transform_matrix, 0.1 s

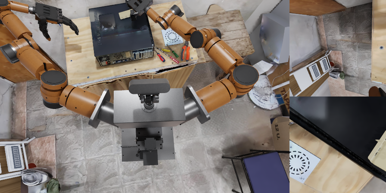R 682 70 207, 12 5 -99, -99 -5 -13, 31, tips -98 -73 150, -104 -123 146, -71 -129 142, -38 -90 42, -18 -109 36. L 473 591 260, -51 28 -81, 61 -54 -57, 151, tips -94 47 167, -181 206 117, -157 230 115, -36 90 44, -18 109 35. Camera -262 22 1280, 27 0 -96, -4 -100 -1
right matrix: 0.052 -0.991 0.124 0.682 -0.998 -0.046 0.052 0.070 -0.046 -0.126 -0.991 0.207; gripper: 0.031; thumb: -0.098 -0.073 0.150; index: -0.104 -0.123 0.146; middle: -0.071 -0.129 0.142; ring: -0.038 -0.090 0.042; little: -0.018 -0.109 0.036
left matrix: 0.604 0.612 -0.510 0.473 0.790 -0.544 0.283 0.591 -0.104 -0.574 -0.812 0.260; gripper: 0.151; thumb: -0.094 0.047 0.167; index: -0.181 0.206 0.117; middle: -0.157 0.230 0.115; ring: -0.036 0.090 0.044; little: -0.018 0.109 0.035

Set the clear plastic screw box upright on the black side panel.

right matrix: 0.052 -0.991 0.123 0.682 -0.998 -0.045 0.053 0.071 -0.047 -0.126 -0.991 0.199; gripper: 0.029; thumb: -0.099 -0.074 0.149; index: -0.105 -0.123 0.146; middle: -0.072 -0.130 0.142; ring: -0.038 -0.091 0.042; little: -0.019 -0.109 0.036
left matrix: 0.604 0.613 -0.509 0.473 0.790 -0.543 0.284 0.591 -0.103 -0.574 -0.813 0.260; thumb: -0.093 0.046 0.167; index: -0.181 0.206 0.118; middle: -0.157 0.230 0.116; little: -0.019 0.110 0.035
